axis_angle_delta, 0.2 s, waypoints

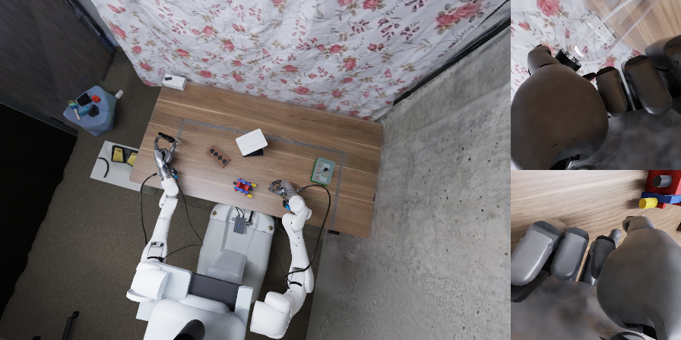R 473 -126 80, -23 74 -63, -68 34 65, 11, tips -23 -160 231, -22 -177 230, 0 -139 141, 17 -145 132, 34 -150 121. L 582 495 120, 95 -22 -20, 21 97 -9, 84, tips -53 123 235, -54 223 233, -8 139 139, 10 147 132, 30 150 125. Camera 310 -83 1305, 19 5 -98, 25 -97 0

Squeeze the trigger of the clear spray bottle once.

right position: 0.2 -1.8 1.9; rotation: -0.29 -0.75 -0.59 0.5; gripper: 1.0; middle: 0.0 0.0 0.0
left position: 0.8 -0.2 0.0; rotation: 0.31 -0.67 -0.67 0.2; gripper: 8.5; thumb: 0.0 0.0 0.0; middle: 0.0 0.0 0.0
